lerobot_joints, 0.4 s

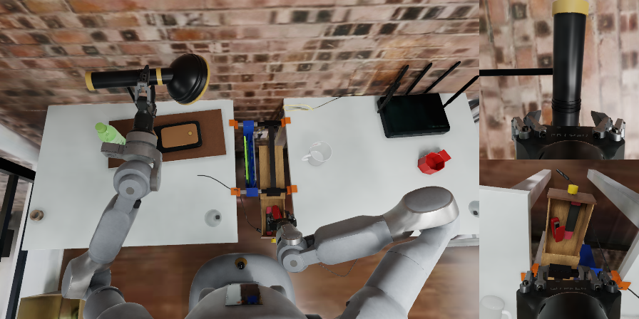R joints 10 46 -98 135 -70 -16 -76, 310 -144 51, 50 2 -87, -9 100 -3, 50. L joints 46 -50 -17 -120 -117 -24 -42, 647 234 450, 100 -5 -2, 2 -10 99, 84. Camera 168 5 1148, 31 -1 -95, -4 -100 0
{"right_j1.pos": 10.0, "right_j2.pos": 46.2, "right_j3.pos": -98.0, "right_j4.pos": 135.4, "right_j5.pos": -70.2, "right_j6.pos": -15.8, "right_j7.pos": -75.7, "right_grip.pos": 49, "left_j1.pos": 46.5, "left_j2.pos": -50.0, "left_j3.pos": -16.7, "left_j4.pos": -120.1, "left_j5.pos": -116.9, "left_j6.pos": -24.0, "left_j7.pos": -41.6, "left_grip.pos": 82}

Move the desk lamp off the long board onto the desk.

{"right_j1.pos": 10.0, "right_j2.pos": 46.2, "right_j3.pos": -98.0, "right_j4.pos": 135.4, "right_j5.pos": -70.2, "right_j6.pos": -15.8, "right_j7.pos": -75.7, "right_grip.pos": 49, "left_j1.pos": 44.5, "left_j2.pos": -51.0, "left_j3.pos": -15.6, "left_j4.pos": -117.9, "left_j5.pos": -116.9, "left_j6.pos": -23.2, "left_j7.pos": -41.3, "left_grip.pos": 84}
